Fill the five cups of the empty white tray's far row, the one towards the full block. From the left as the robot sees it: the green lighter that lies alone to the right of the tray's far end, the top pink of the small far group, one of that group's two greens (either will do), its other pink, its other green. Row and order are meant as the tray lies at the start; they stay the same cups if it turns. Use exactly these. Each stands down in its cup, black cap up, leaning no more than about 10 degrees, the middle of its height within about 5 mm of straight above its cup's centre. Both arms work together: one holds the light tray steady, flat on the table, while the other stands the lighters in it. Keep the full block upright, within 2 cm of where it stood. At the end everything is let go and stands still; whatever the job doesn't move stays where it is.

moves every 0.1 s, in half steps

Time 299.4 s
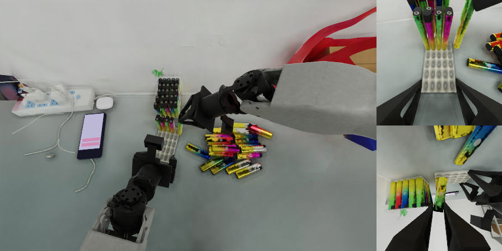C564 R493612309430571509478491403023e621539254 L478632288515570570598501479069e451587143

R493500504 L501504496
R494496502 L499504496
R497494503 L501504498
R497494503 L501504498
R497494503 L501502498
R497494503 L501502498
R498496501 L501504496
L501504496
L501504496
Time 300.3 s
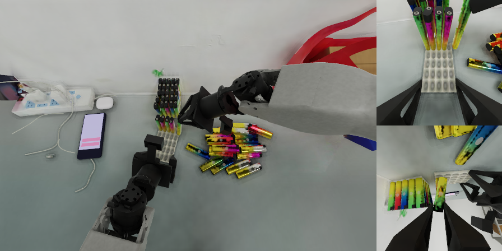C564 R492612309430571509478491403023e620539254 L478632288515570570598501479069e451587143

L499504496
L501504498
R494504502502498499490 L501504498
R488508502503498497490 L501502498
R490512501506498498490 L501504496
R495512504506500498490 L501504498
R502516506
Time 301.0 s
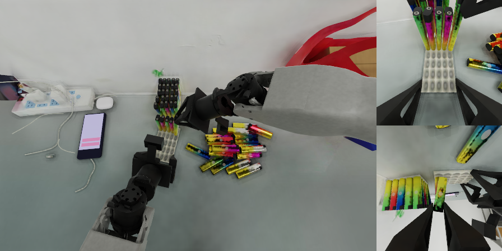C564 R490613308430571510479493402023e619540255 L478632288515570570598501479069e451587143

R504518507 L501504496
R502514508504500499490 L501504496
R501510510508500498490 L501504498
R500506508518500497490 L501502498
R499504502525500494490 L501504496
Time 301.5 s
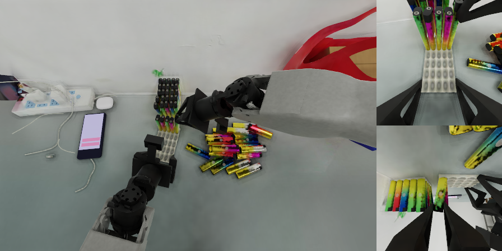C564 R490615310432572516479502402023e618540255 L478632288515570570598500479069e451587143

R499506496524500495490 L501504496
R500504494516500497490 L501504498
R502504493514500498490 L501504498
R502506493514502498490e503492503 L501504496
R501504496510502497490e502490506 L499504496
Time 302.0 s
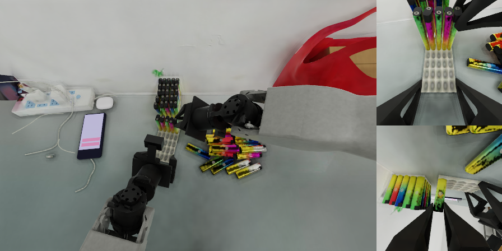C564 R489616308434570526479516404022e619541254 L478632288515570570598500479069e451587143

R502504499 L501504496
R502504501 L501504498
R502504501 L501504498
R504504501 L501502496
R504504501 L499502498
R503502503 L499504498
R502502501 L501502498
R502502501 L501502498
L501504496
L501504496
L501504498
L501504498
R502502501 L501504496
L499504496
L499504498
L501504498
L501504498
L501504496
R502500501500500500526 L501502496500500500522
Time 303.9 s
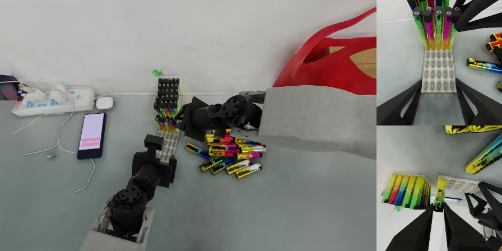C564 R489616308435571527479517404025e619540254 L478632288515570570598500479072e451587143

R501498502500500500526 L501504498500500500522
R509492495499500502518 L494494495501498502514
R514482492 L482486495
R533474490 L478468484
R541466490 L477450480502496506500
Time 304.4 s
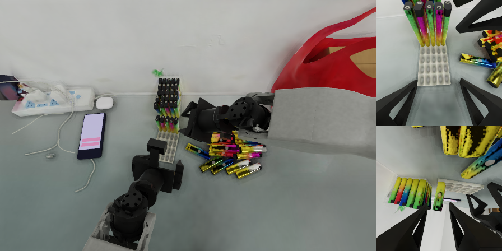C564 R494615306435571528478518404046e623538253 L481631283517572567597497477090e451586140

R544446493 L477438478506496505500
R546432492 L473434479507496504500
R536428493 L470442478508496506500
R526428496 L470450478506496506500
R511456497 L475464493506496506500
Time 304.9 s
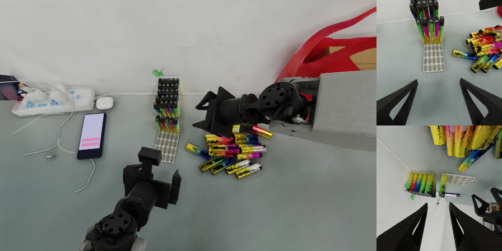C564 R503602305436571528478518404046e633531249 L479621275518573566597497477090e450582132

R501480496 L477476507508496506500
R497492497 L479482515508496506500
R496496495 L478482517508496506500
R494496495 L479480519508496506500
R494496494 L478482517508496506500
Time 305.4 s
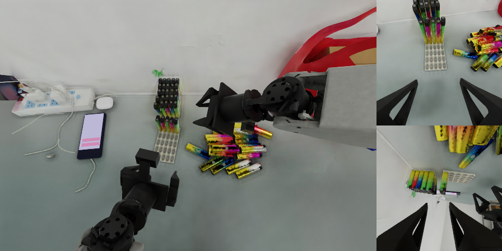C564 R503600306435571528478518404046e634529249 L478620274517573567598498478090e449582131

R497496497 L487486512505498503500
L494490508
L495494506
L497496503
L499498502
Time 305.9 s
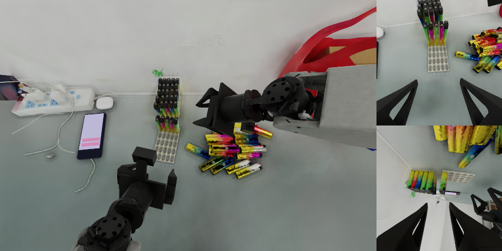C564 R503600305435571528478518404046e634529249 L477619275516572568598499478090e449582131

hold
hold
hold
hold
hold
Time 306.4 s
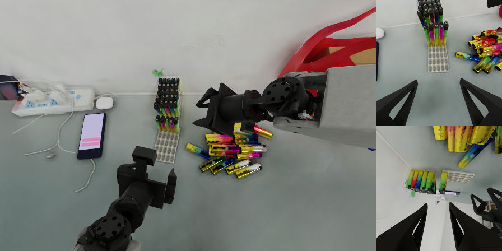C564 R503600305435571528478518404046e634529249 L477619275516572568598499478090e449582131

hold
hold
hold
hold
hold
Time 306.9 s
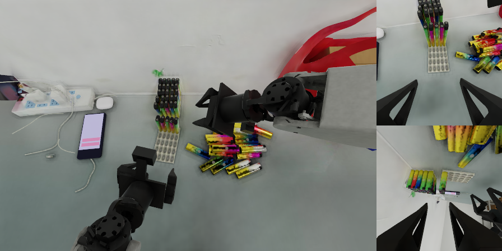C564 R503600305435571528478518404046e634529249 L477619275516571568598499479090e449582131

done
